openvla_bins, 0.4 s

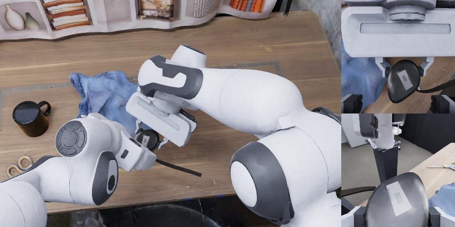R -61 69 1033, -43 83 37, -81 -53 25, 59. L -107 71 958, 30 8 95, 79 55 -29, 76. Camera 1127, 0 -47 -88

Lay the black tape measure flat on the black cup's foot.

128 128 128 128 128 128 59 128 128 128 128 128 128 254
